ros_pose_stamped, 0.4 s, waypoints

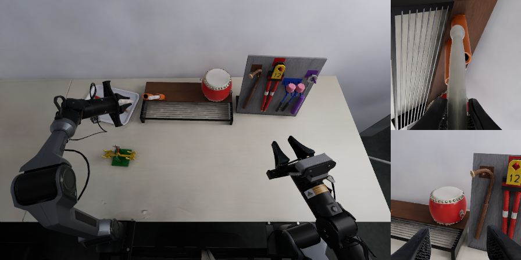R 230 -232 313, 94 30 -14, 31 -95 0, 44. L 452 286 199, 62 -44 -65, 77 21 60, 14. Camera 0 0 850, 45 3 -89, 2 -100 -2
right_pose: {position: {x: 0.2301, y: -0.2324, z: 0.3135}, orientation: {x: -0.745, y: -0.116, z: -0.649, w: 0.103}}
right_gripper: {position: 0.0439}
left_pose: {position: {x: 0.4523, y: 0.2865, z: 0.1990}, orientation: {x: 0.624, y: 0.659, z: 0.062, w: 0.414}}
left_gripper: {position: 0.0140}

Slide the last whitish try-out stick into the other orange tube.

right_pose: {position: {x: 0.2302, y: -0.2324, z: 0.3136}, orientation: {x: -0.745, y: -0.115, z: -0.649, w: 0.103}}
right_gripper: {position: 0.0438}
left_pose: {position: {x: 0.4681, y: 0.2541, z: 0.2146}, orientation: {x: 0.614, y: 0.642, z: -0.006, w: 0.460}}
left_gripper: {position: 0.0000}
